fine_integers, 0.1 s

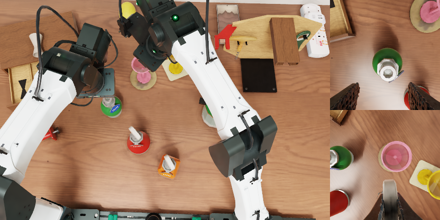R 415 28 218, 22 32 -92, 81 -58 -1, 11. L 343 153 169, 26 1 -97, 6 -100 0, 52. Camera 47 -26 869, 32 1 -95, 3 -100 0
41473,2752,21782,-25893,-13225,-5199,1061,34316,15299,16914,-31074,-993,-4086,5179

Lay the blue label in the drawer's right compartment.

41473,2752,21782,-25893,-13225,-5199,0,33651,14735,14591,-31203,-592,-3271,5156
